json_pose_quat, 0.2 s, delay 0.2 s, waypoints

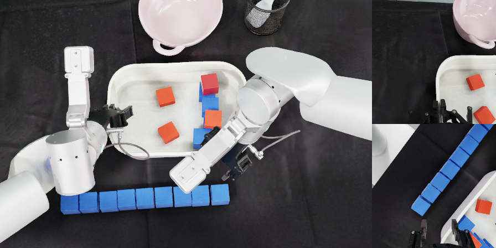R 395 -53 93, -10 25 -96, 77 63 9, 44. L 515 139 67, 64 -14 -76, -4 -99 15, 4. Camera 91 22 1110, 35 -2 -94, -6 -100 0
{"right": {"position": [0.395, -0.053, 0.093], "rotation": [0.099, -0.420, -0.897, -0.095], "gripper": 0.044}, "left": {"position": [0.515, 0.139, 0.067], "rotation": [0.076, 0.938, 0.008, 0.339], "gripper": 0.004}}

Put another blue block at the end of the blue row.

{"right": {"position": [0.422, -0.043, 0.097], "rotation": [0.061, -0.283, -0.955, -0.061], "gripper": 0.045}, "left": {"position": [0.515, 0.138, 0.067], "rotation": [0.076, 0.938, 0.006, 0.339], "gripper": 0.000}}
